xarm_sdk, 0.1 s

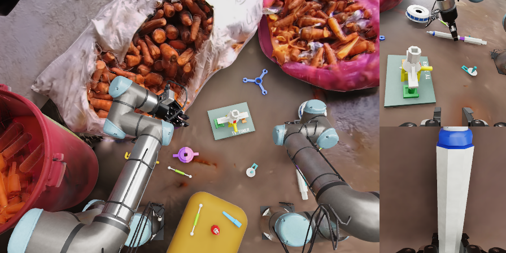R 290 -413 18, -55 -5 -84, 9 -100 0, 26. L 411 107 242, -20 -70 -69, -96 -1 28, 28. Camera 139 92 1265, 24 0 -97, 0 -100 0
right.set_servo_cartesian([290.1, -413.4, 18.3, 179.7, 33.3, 5.0])
right.set_gripper_position(253)
left.set_servo_cartesian([411.3, 107.3, 242.0, 157.5, -41.9, -74.2])
left.set_gripper_position(273)

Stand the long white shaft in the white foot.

right.set_servo_cartesian([289.6, -413.6, 31.5, 179.7, 33.3, 5.0])
right.set_gripper_position(0)
left.set_servo_cartesian([411.2, 107.5, 242.1, 157.6, -41.9, -74.2])
left.set_gripper_position(269)
